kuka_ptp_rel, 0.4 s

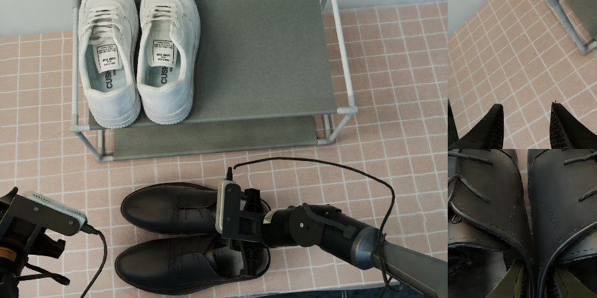R joints 46 93 -45 55 24 -81, 197 19 88, 10 60 -79, 99 -17 0, 13. L joints 6 48 -45 -3 44 44, 257 311 253, 74 8 -67, -39 -76 -51, 28. Camera 94 31 956, 29 -3 -96, -10 -99 0

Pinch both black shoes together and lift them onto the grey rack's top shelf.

R: PTP_REL {A1 -0.06, A2 -0.29, A3 -0.15, A4 -0.10, A5 0.34, A6 0.07}
R: GRIP(0.0)
L: GRIP(27.6)
